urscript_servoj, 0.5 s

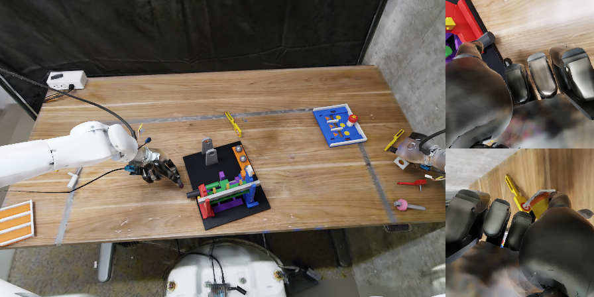R joints -83 -67 27 -85 -88 36 -7, 469 -627 70, 24 -53 -81, -91 -42 0, 32, tips -19 -145 239, -18 -187 241, 3 -143 142, 23 -147 143, 40 -148 124. L joints -35 60 121 -111 -48 34 -17, 448 135 69, -57 -47 -67, 65 24 -72, 40, tips -46 142 233, -45 191 233, -19 151 138, 1 153 133, 18 163 120. Camera 34 36 875, 55 -5 -83, -10 -100 0
servoj([-1.4571, -1.1666, 0.4702, -1.4872, -1.5357, 0.6216, -0.1299]) # right
rq_move(169) # right
set_thumb([-0.019, -0.145, 0.239]) # right
set_index([-0.018, -0.187, 0.241]) # right
set_middle([0.003, -0.143, 0.142]) # right
set_ring([0.023, -0.147, 0.143]) # right
set_little([0.040, -0.148, 0.124]) # right
servoj([-0.6166, 1.0386, 2.1037, -1.9428, -0.8458, 0.5979, -0.2994]) # left
rq_move(146) # left
set_thumb([-0.046, 0.142, 0.233]) # left
set_index([-0.045, 0.191, 0.233]) # left
set_middle([-0.019, 0.151, 0.138]) # left
set_ring([0.001, 0.153, 0.133]) # left
set_little([0.018, 0.163, 0.120]) # left

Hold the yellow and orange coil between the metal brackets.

servoj([-1.5062, -1.1072, 0.5360, -1.7338, -1.4398, 0.6209, 0.1014]) # right
rq_move(255) # right
rq_move(141) # left
